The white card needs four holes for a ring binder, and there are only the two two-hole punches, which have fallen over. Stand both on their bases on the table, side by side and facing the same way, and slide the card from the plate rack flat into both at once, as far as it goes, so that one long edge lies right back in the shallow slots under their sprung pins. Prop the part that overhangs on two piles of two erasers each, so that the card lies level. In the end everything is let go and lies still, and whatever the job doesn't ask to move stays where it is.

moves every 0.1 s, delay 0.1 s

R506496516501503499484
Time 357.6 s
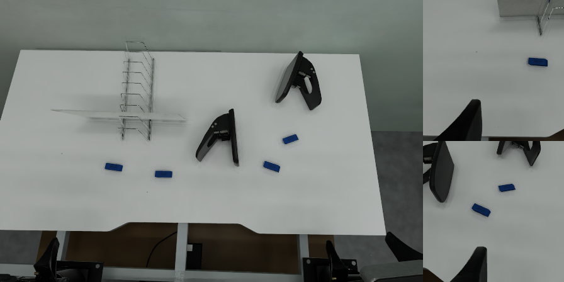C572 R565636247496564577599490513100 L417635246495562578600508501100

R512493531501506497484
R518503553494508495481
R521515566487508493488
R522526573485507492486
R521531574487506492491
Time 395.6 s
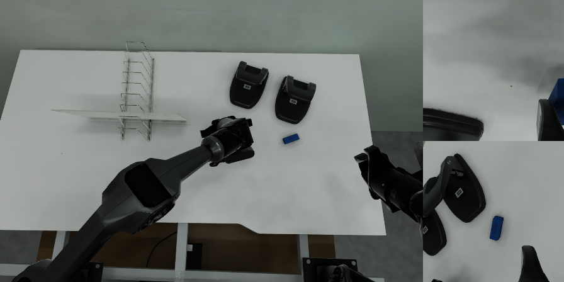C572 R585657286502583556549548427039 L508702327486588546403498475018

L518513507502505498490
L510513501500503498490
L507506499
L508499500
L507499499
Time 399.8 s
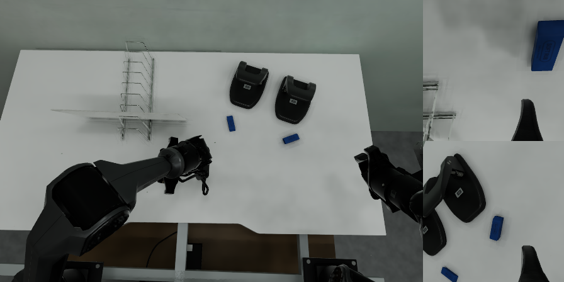C572 R585657286502583556549548427039 L465694291451587504495501400039

L498499500
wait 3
L500512501
L499525501
L499532501500499500500
L500535502
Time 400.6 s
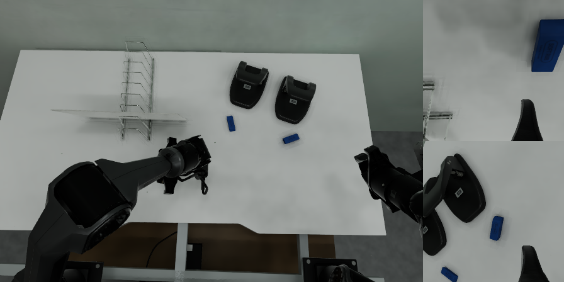C572 R585657286502583556549548427039 L464697290450587502497501400039

L500530502
L502525503
L503516504
L503511504
L503507504
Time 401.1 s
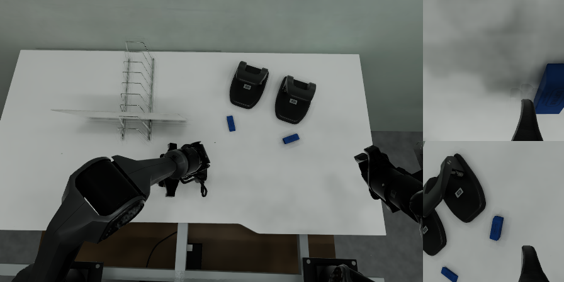C572 R585657286502583556549548427039 L463705290449586501498500400039

L503506504
L502505504
L502505504
L502504503
L501502502
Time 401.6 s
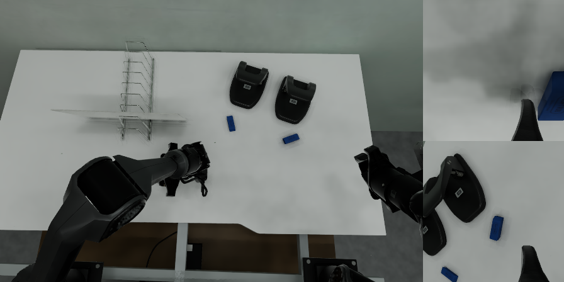C572 R585657286502583556549548427039 L464707290450586502497501400039

hold
hold
hold
L500500500500500500482
L500500500500500500482
L500500500500500500490
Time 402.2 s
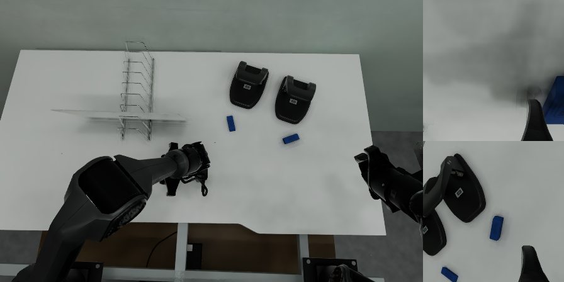C572 R585657286502583556549548427039 L464707291450587502497501400027

hold
hold
hold
L500500500500500500488
L500499500500500500488
L501488500500501500492
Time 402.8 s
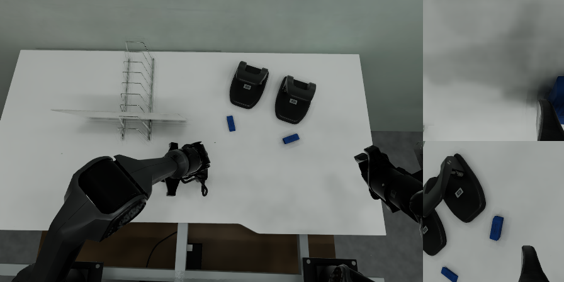C572 R585657286502583556549548427039 L464707291450587502497501400018

L501477500500501500492
L520478518499514497492
L538484534498527494490
L553490545498538493490
L559494548498544494490
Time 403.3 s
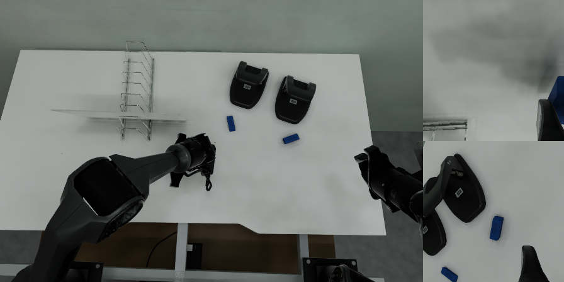C572 R585657286502583556549548427039 L471702299456589510481502402018

L561497546499547497490
L562497545500548498490
L561497542502548500490
L561496540504548502490
L559492537506548504490
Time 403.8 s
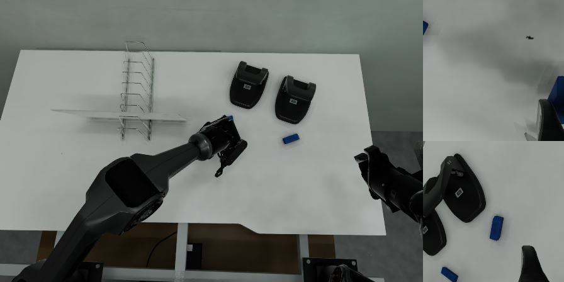C572 R585657286502583556549548427039 L494702318473592530432504427018

L557488534508547506490
L545492525507538506490
L535496517507529505490
L520500507504517503490
L512500502502509502490
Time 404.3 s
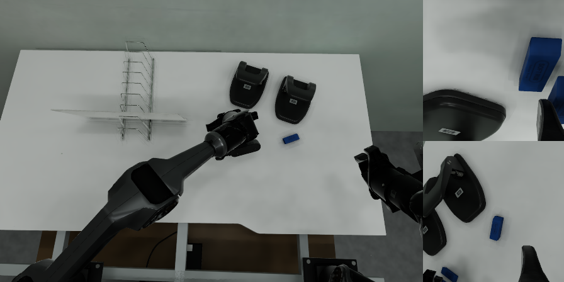C572 R585657286502583556549548427039 L514701332491587548403502478018

L507498499501504500490
L506496498
L505497497
L505497497
L504497497
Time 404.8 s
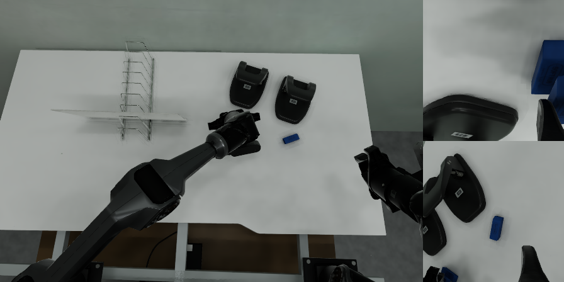C572 R585657286502583556549548427039 L515701332493587549402502482018

L503497498
L501497499
L500497501
L500498501
hold
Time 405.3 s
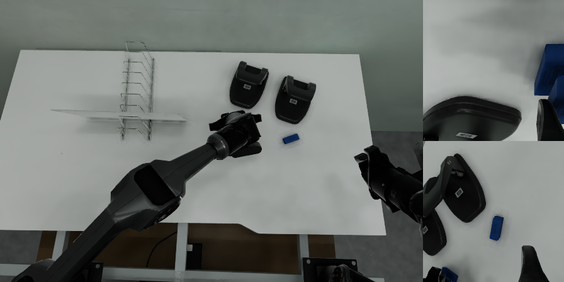C572 R585657286502583556549548427039 L516701332493587549401502483018

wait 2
L500505501
L501511503500501500490
L501513503
L500515502
L499513501
L498509502
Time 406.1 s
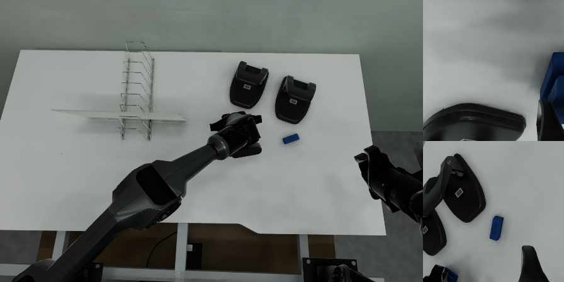C572 R585657286502583556549548427039 L517703332494587550401502484018

L498506502
L498505502
L498505502
L498505502
L498505502
L498503501
